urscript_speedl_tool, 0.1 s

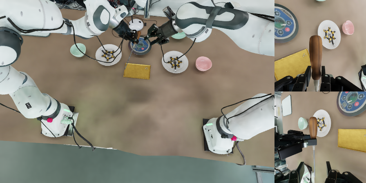R 75 688 612, -70 71 6, 71 71 -5, 49. L -3 748 661, 60 80 -2, 73 -55 -41, 24. Camera 1044, 1 92 40, 100 -1 0

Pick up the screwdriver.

speedl(in_tool([-0.004, 0.002, 0.001, 0.00, -0.02, 0.00]), a=5) # right
rq_move(115) # right
speedl(in_tool([0.033, 0.034, 0.008, -0.12, 0.00, -0.35]), a=5) # left
rq_move(255) # left
